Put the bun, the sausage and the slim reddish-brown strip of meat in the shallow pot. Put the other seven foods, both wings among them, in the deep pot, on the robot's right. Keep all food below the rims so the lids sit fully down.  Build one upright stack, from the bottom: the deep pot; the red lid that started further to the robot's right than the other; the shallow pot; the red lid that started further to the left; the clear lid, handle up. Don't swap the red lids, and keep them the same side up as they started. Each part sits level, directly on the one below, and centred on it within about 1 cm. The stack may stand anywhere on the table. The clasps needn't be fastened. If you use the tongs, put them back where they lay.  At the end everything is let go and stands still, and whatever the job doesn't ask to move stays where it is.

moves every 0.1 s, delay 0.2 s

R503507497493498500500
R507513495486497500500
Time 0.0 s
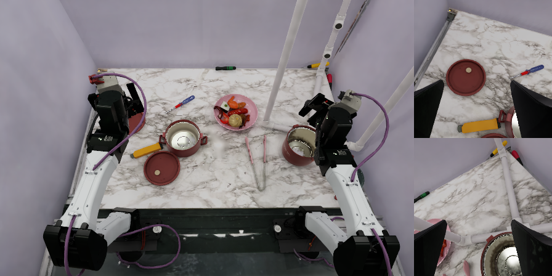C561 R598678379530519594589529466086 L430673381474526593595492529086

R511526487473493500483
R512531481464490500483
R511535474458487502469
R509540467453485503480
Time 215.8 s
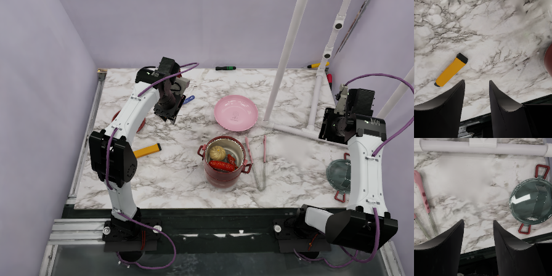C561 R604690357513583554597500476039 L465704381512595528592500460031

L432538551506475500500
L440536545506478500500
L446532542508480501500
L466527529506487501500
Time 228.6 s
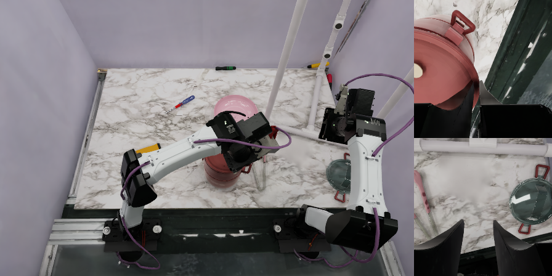C561 R604690357513583554597500476039 L526695328534594506532494406007

L499503500
hold
hold
hold
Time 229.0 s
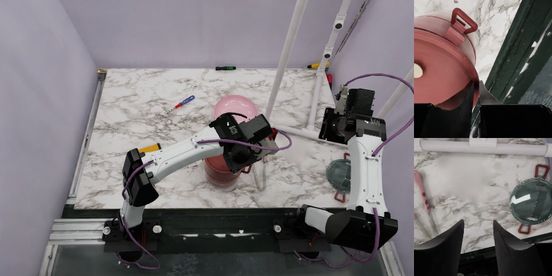C561 R604690357513583554597500476039 L526698328532595506533495406007

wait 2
L498499504
L496499507501499500493
L497499506502500501493
L498500506503501501493
L499500504503501501493
L501501502503501500493
L501504502504501500493
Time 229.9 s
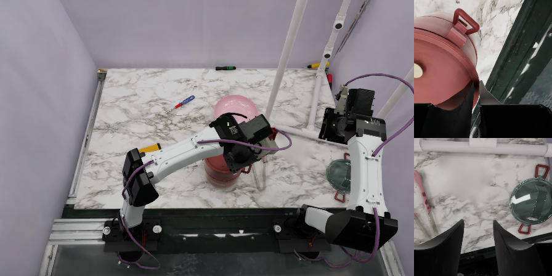C561 R604690357513583554597500476039 L526698329531595507534496406007

L501506502505501500493
L500506501505501501493
L499504499504501500493
L498501500503501500493
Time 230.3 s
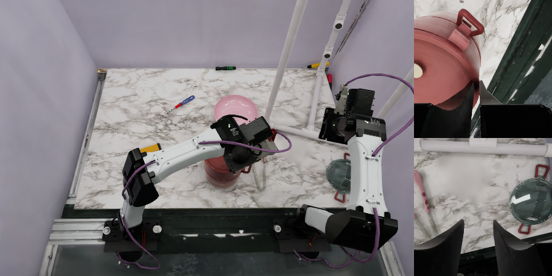C561 R604690357513583554597500476039 L525701330530595509534499406007

L498501499
hold
hold
hold
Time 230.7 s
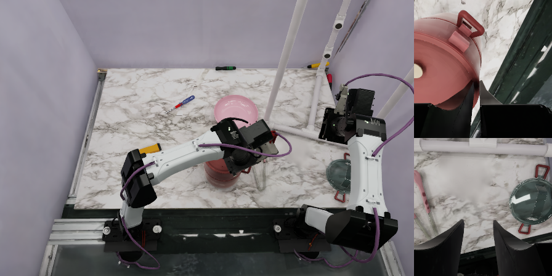C561 R604690357513583554597500476039 L525701330530595512533502406007

hold
hold
hold
hold
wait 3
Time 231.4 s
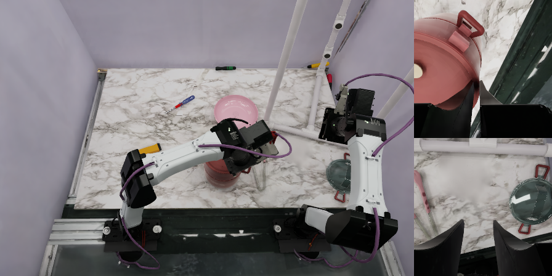C561 R604690357513583554597500476039 L525701329530595513533502406007

hold
L499500499500500500519
L499500499500500500519
L497491498499500501517
L495481498499500502500
L493470498498500503500
L494463497498500503500
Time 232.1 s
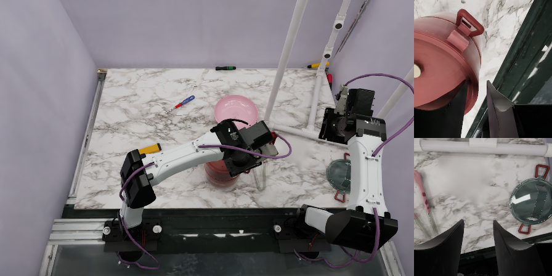C561 R604690357513583554597500476039 L525701329529595513533502406025

L500467499499500501500
L503474499499501500500
L501486499
L500493499
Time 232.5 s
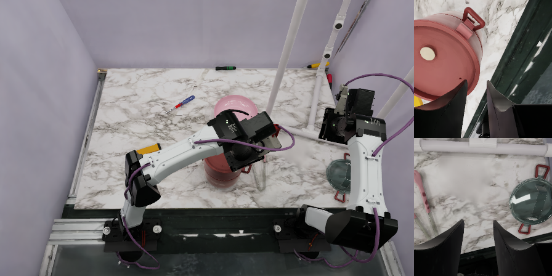C561 R604690357513583554597500476039 L525690330531594514533503406025

L499499498
L501499499
L503498499
L504498500
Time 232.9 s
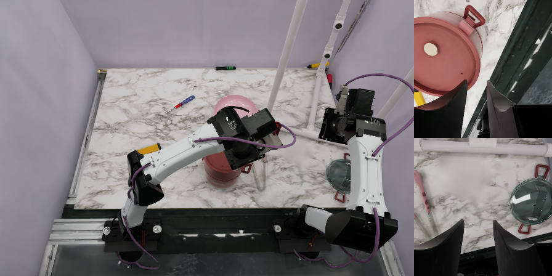C561 R604690357513583554597500476039 L525688329530595514533503406025

L504498499
L502499499
hold
hold
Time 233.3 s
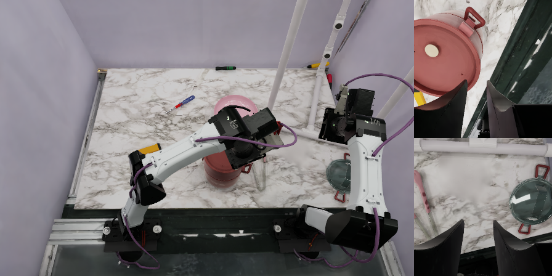C561 R604690357513583554597500476039 L525688330530595514533503406025

hold
hold
R510506497 L496490503500498499500
R520511494500501500500 L491481506501496498500
R537521490501502499506 L480479512502490496500
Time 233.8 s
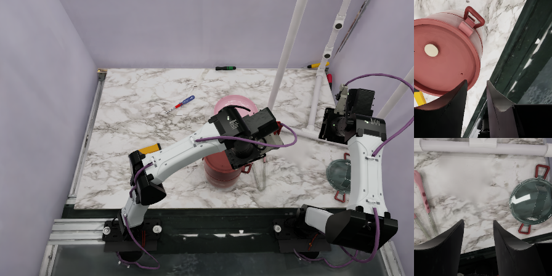C561 R604690357513583554597500476039 L525687330529595513533503406025

R547527489503501498506 L468484517503484494500
R555529490505498497509 L449491523502477494500
R559528493508496495505 L439489526504473491500
R561531493508497494500 L432486529506469489500
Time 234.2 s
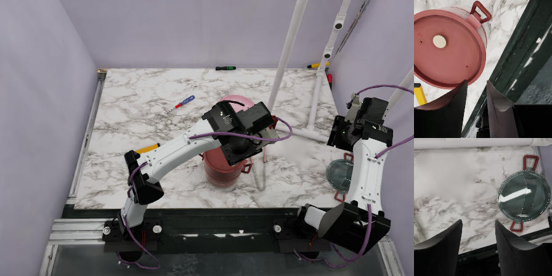C561 R613696353516585551595500469044 L522684331530594515536503407025

R561537492507498494500 L428489531507467490500
R552541492505498496500 L425496531507466492500
R544540494504499497500 L424502532507466493500
R525535498503497499500 L423507530508466493500
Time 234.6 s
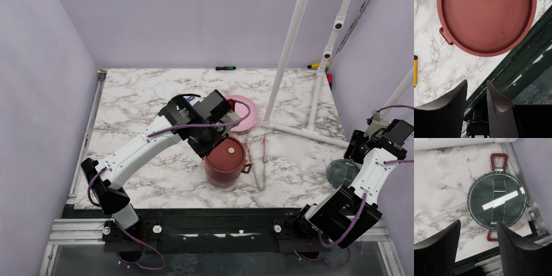C561 R634709345521583552593500462049 L497682338530592525563501423025

R510531500502497500500 L424508529509466494500
R502519503502496500500 L424508527511467494500
R500510503502497500500 L426507527511467495500
R502503504503498499500 L427509526512468497500
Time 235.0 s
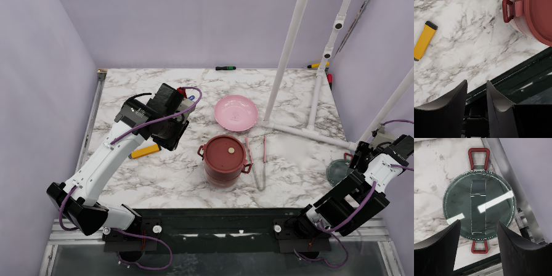C561 R642721342521584551592501461049 L471684345523590538586500449025

R501502504502498499500 L429509525512470498500
R500503503 L438509521511475499500
R499503502 L445508518510478500500
R499503501 L460506514508484501500
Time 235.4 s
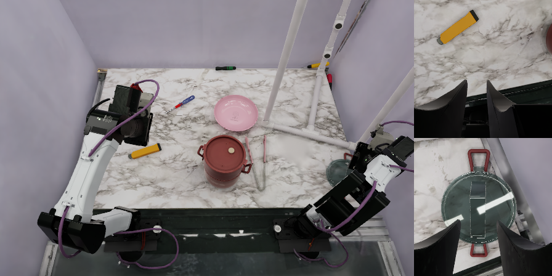C561 R642722343522583552592500461049 L447687350509586550599500483025

R499503501 L470506510506488501500
R499502500 L483504507505493501500
L490503506504496501500
L495501504504498501500
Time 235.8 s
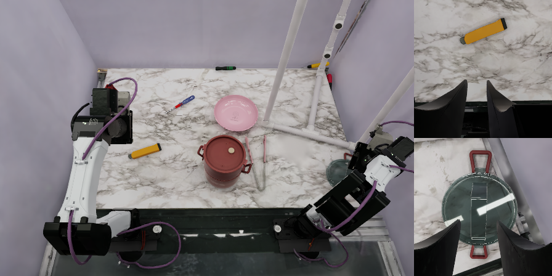C561 R642722343521582553593500463049 L434689353499584554600501501025

L496501504504499501500
L496501504504499501500
L496501504504499501500
L496501503503498500500
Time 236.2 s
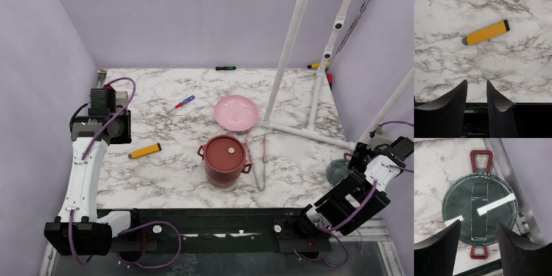C561 R642722343521582553593501463049 L434689353498584555600501502025

L497500503
L498500502
hold
hold
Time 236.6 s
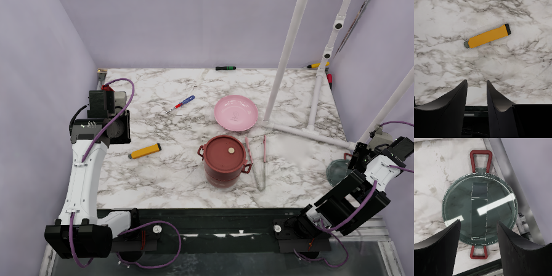C561 R642722343521582553593501463049 L433689354498582557600501503025

hold
hold
R501511498500502500500
R502521496500503500500
R502527497501503499500
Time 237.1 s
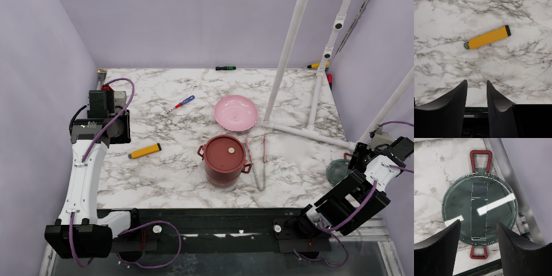C561 R642723343521582553593500463049 L433689354498582558600501503025

R504526501501502498500
R505518504502502498500
R505513505
R505507504
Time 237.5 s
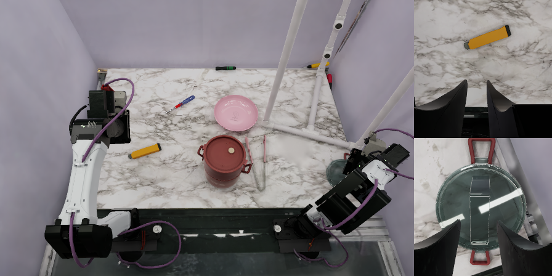C561 R640731341520583552592502462049 L433689354498582558600501503025

R504503503
R503500503
R503500503
R502500502
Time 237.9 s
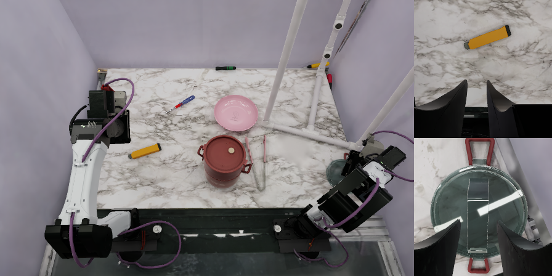C561 R641734342521582553592500462049 L433689354498582558600501503025

hold
hold
hold
R500500500499501501460
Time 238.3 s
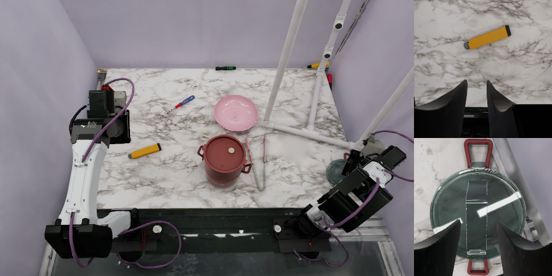C561 R642734342522582553592500461049 L433689354498582558600501503025

R500500500499500500460
R500500500499500500464
R500500499499500500477
R501500499499500500477
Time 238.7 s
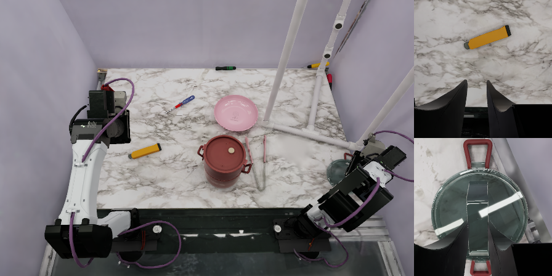C561 R642734342522582553592501460024 L433689354498582558600501503025

R501500499499500500477
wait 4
R499488499
R497476500499499501490
R483464499498496502490
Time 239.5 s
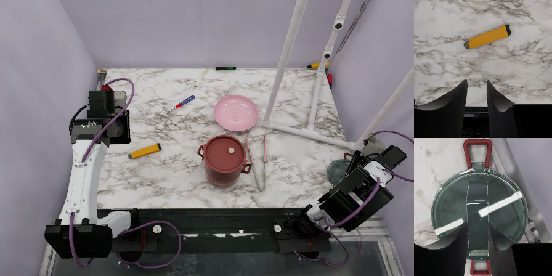C561 R642734342522582553592501460024 L433690354498582557600501503025

R470453500499493502490
R446449501499488501490
R429450501499484502490
R421454503499482502490
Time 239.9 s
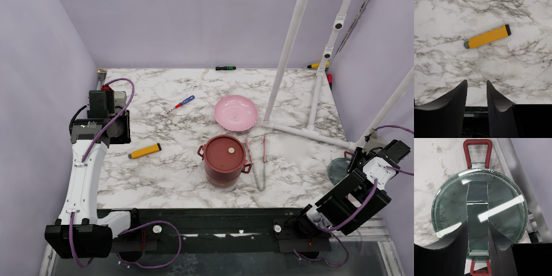C561 R638726342519584550593501463024 L433690354498582557600501503025

R421458503499482503490
R428460505500483502490
R433461505500484501490
R437462505501485501490
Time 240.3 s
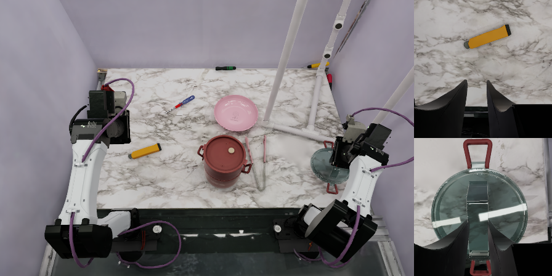C561 R615712346507584553599500486024 L433690354498582557600501503025

R440463505502486501490
R442465504502486501490
R442466503503486501490
R441467503502486501490
